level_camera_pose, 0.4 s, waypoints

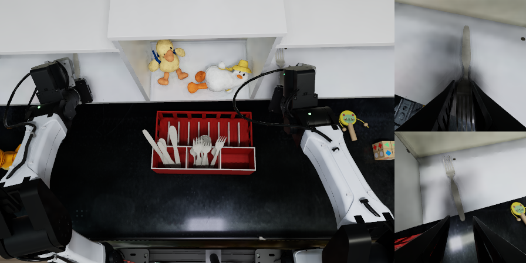R 239 706 298, 18 79 58, 96 -2 -27, 36. L -369 743 346, -17 75 63, 97 0 26, 27. Camera 848, -2 96 27, 100 2 0
R560677324518579558596498473036 L408686336483575563597500526027

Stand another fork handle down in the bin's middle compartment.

R561678335497578563600500504037 L408683335483577562597500526011
